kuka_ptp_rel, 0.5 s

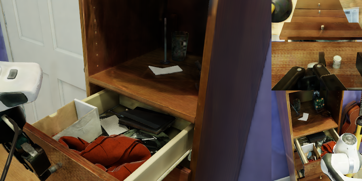R joints -4 -61 -7 -171 -1 130 -14, 320 -38 -41, 31 3 -95, -10 100 0, 45. Camera 183 -435 306, 63 64 -45, 71 -70 0

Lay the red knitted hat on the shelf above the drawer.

PTP_REL {A1 1.66, A2 23.18, A3 -0.68, A4 22.22, A5 0.04, A6 -4.68, A7 -0.63}
GRIP(78.9)
